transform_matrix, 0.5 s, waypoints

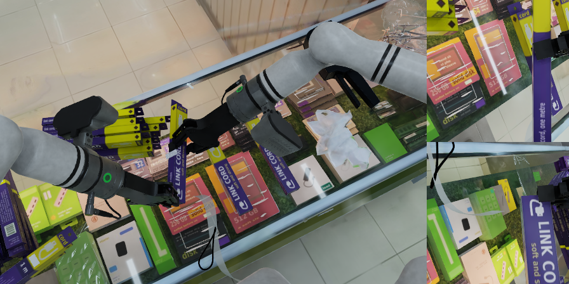R 391 -16 111, 9 79 -61, 29 56 77, 26. L 300 41 121, -22 -47 -86, -36 -78 51, 12. Camera 118 43 743, 37 -18 -91, -43 -90 0
right matrix: -0.952 0.292 0.089 0.391 0.247 0.561 0.790 -0.016 0.181 0.774 -0.606 0.111; gripper: 0.026
left matrix: 0.906 -0.361 -0.219 0.300 -0.422 -0.778 -0.466 0.041 -0.003 0.515 -0.857 0.121; gripper: 0.012

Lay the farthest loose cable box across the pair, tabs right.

right matrix: -0.951 0.295 0.089 0.392 0.248 0.564 0.788 -0.014 0.182 0.771 -0.610 0.113; gripper: 0.000
left matrix: 0.906 -0.363 -0.218 0.300 -0.423 -0.778 -0.464 0.042 -0.001 0.512 -0.859 0.121; gripper: 0.032
